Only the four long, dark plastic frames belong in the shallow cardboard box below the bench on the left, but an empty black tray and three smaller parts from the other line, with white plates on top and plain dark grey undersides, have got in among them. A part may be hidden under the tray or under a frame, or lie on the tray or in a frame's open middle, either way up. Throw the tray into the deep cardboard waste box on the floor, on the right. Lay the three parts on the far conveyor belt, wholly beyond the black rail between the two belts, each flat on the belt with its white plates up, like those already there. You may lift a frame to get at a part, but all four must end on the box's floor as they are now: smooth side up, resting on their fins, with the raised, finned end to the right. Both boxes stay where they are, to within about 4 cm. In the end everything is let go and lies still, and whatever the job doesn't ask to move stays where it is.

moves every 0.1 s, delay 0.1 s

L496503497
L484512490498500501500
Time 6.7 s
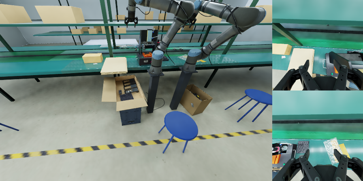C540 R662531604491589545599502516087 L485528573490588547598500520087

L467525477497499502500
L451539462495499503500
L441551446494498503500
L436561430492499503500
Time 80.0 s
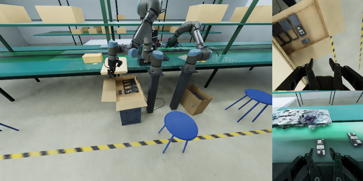C540 R659623738492571570599500511062 L440629448484599495484492402061

L571614534512484488500
L576596542511485488500
L575578547511485489500
L571560549509487489500
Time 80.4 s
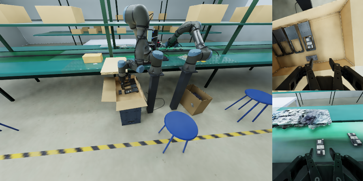C540 R659623738492571570599500511062 L466669460499600508504508400061

L565544548509488490500
L556530544507490492500
L546519537506491493500
L533511528504494495500
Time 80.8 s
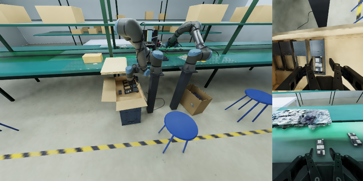C540 R659623738492571570599500511062 L489685477509598519520517403061

L520506517503496497500
L508503507
L502501502
hold
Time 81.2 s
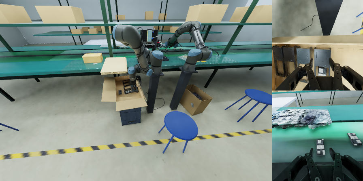C540 R659623738492571570599500511062 L496687483511597522525519405061

hold
hold
L501501500500500500523
L501502499500501500523
L502503499500501500521
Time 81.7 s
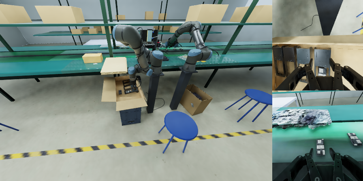C540 R659623738492571570599500511062 L496687483511597522525519405069

L502503499500501500508
L501507499
L501510499
L500513499
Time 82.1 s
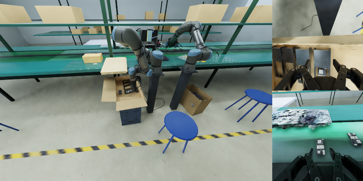C540 R659623738492571570599500511062 L496689483511597522524519405084

L501513499
L500513500
L500513500
L500508500
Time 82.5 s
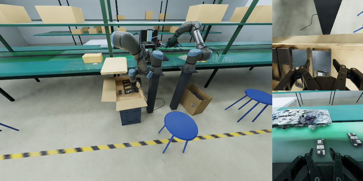C540 R659623738492571570599500511062 L496693483511597522524519405084

L500507500
L500506500
L500506500500500499460
L500502500500500499460
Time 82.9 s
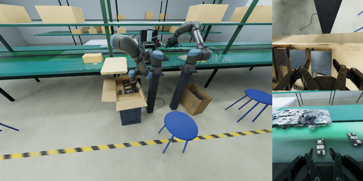C540 R659623738492571570599500511062 L496696483511597522524519405083

L500500500500500500460
L500500499499500500460
L500500499500500500460
L501500500500500500460
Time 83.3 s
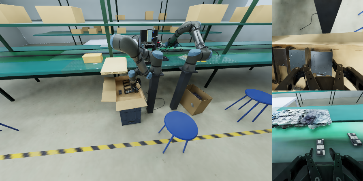C540 R659623738492571570599500511062 L496696483512597522525519405072

L500494499
L499489500
L500485500
L500486500
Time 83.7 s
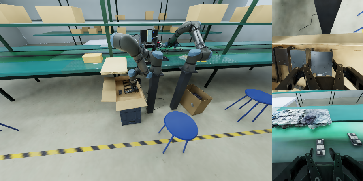C540 R659623738492571570599500511062 L496694483511597522525519405072

L500485500
L500486500
L500490500
L500496500
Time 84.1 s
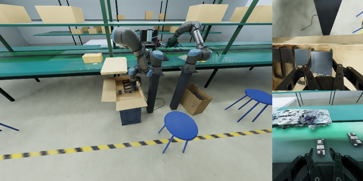C540 R659623738492571570599500511062 L496689483511597522524519405072

hold
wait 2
L501500494
L503500488
L504501483
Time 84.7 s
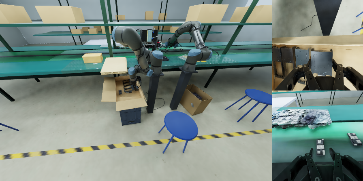C540 R659623738492571570599500511062 L497688482511597522525519405072

L503501486
L502501487
L503500486
L503500483
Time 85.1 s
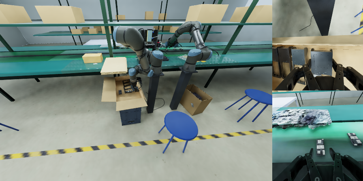C540 R659623738492571570599500511062 L498689477511597522525519405072

L503500486
L502500486
L503500486
L503500483
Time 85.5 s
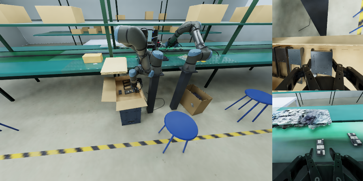C540 R659623738492571570599500511062 L499689472511597522525519405072

L503501487
L503503487
L503505486
L504506485
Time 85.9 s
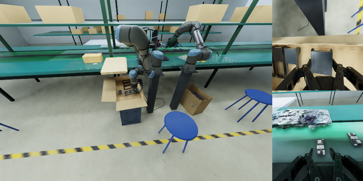C540 R659623738492571570599500511062 L500689467511597522525519405072

L504506485
L504506488
L503508488
L503510490
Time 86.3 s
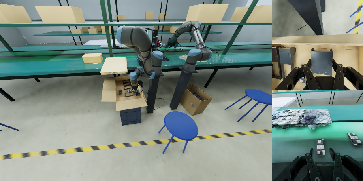C540 R659623738492571570599500511062 L501691462511597522525519405072

L503511490
L502507494
L501505497
L501504499
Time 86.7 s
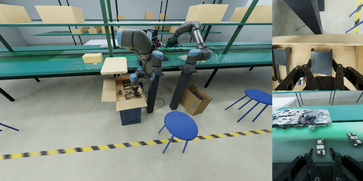C540 R659623738492571570599500511062 L502694459511597522525519405072

L501505500
L500505500
L500503500500500500514
L500501500500500500513
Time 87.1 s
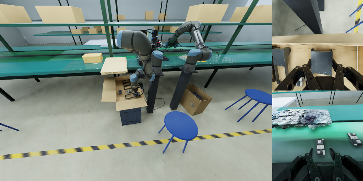C540 R659623738492571570599500511062 L502695458511597522525519405072

L500500500500500500513
L500500500500500500508
L500494500
L500488500
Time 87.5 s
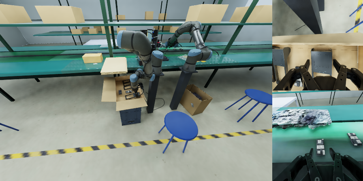C540 R659623738492571570599500511062 L502695458511597522525519405085

L500483500
L500489500
L500489500
L500488500
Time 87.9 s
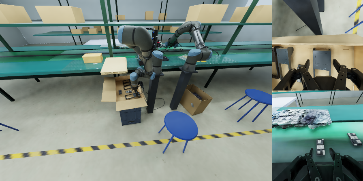C540 R659623738492571570599500511062 L502691458511597522525519405085

L500483500
L500489500
L500495500
hold
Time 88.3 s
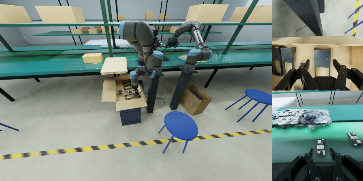C540 R659623738492571570599500511062 L502686458511597522525519405085

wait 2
L486501510499500503500
L455500536497500510500
L431497565498500517500
L440495567500500516500
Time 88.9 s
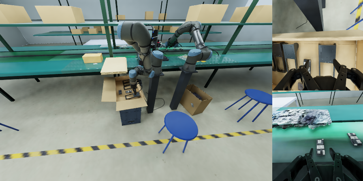C540 R659623738492571570599500511062 L492686466504598520523518405085

L471497539501500509500
L494499512
hold
hold
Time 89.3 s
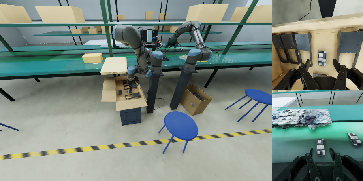C540 R659623738492571570599500511062 L481685479493598520521521405085

hold
hold
L501504499500500500476
L501507499500500500476
L501510499500500500478
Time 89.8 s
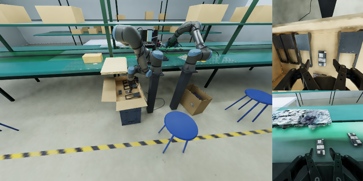C540 R659623738492571570599500511062 L481686479493598520521521405075

L501510499500500500494
L501513499
L500515499
L500517499
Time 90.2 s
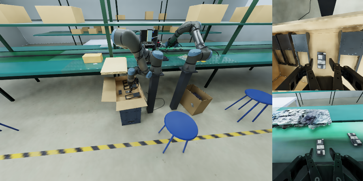C540 R659623738492571570599500511062 L481690479493598520521521405061

L500516500
L500511500
L500508500
L500507500
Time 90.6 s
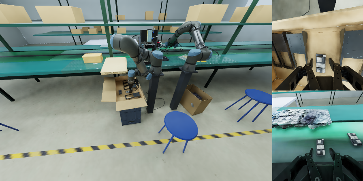C540 R659623738492571570599500511062 L481695479493598520521521405061

L500506502500500500460
L499502503500500500460
L499500503500500500460
L499500502500500500460
